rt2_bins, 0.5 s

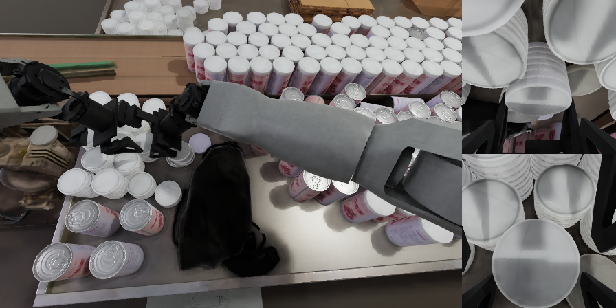R 560 102 44, -2 66 -76, 100 3 0, 74. L 556 133 86, 6 -47 -88, 99 13 0, 76. Camera 259 -60 550, 45 -9 -89, -8 -100 6

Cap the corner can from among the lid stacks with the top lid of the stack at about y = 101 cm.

0 128 128 128 128 128 128 75 128 128 128 128 128 128 37
